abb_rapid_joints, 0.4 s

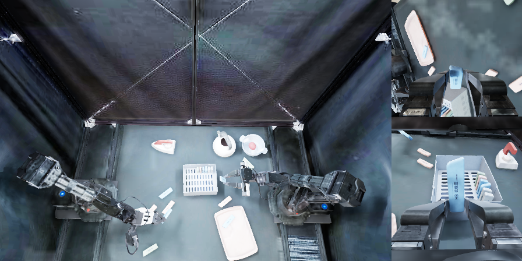R joints -33 -17 72 -47 -40 23, 82 -150 118, 4 91 -41, 100 -2 6, 20. L joints -23 -19 55 39 16 42, -97 137 124, -10 -67 -74, 13 72 -68, 20. Camera -211 -2 1252, 44 0 -90, 1 -100 1
T_ROB_R: MoveAbsJ [-33.4,-16.5,71.9,-47.3,-39.8,23.4], vmax, fine, tool0;
T_ROB_R: g_MoveTo 20.4;
T_ROB_L: MoveAbsJ [-23.1,-19.5,54.8,39.0,16.5,41.8], vmax, fine, tool0;
T_ROB_L: g_MoveTo 20.1;

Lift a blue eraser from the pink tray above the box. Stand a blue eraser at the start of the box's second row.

T_ROB_R: MoveAbsJ [-46.1,-2.9,67.2,-57.2,-57.3,23.3], vmax, fine, tool0;
T_ROB_R: g_MoveTo 0.0;
T_ROB_L: MoveAbsJ [-14.0,-15.8,50.4,32.2,9.5,35.5], vmax, fine, tool0;
T_ROB_L: g_MoveTo 0.0;
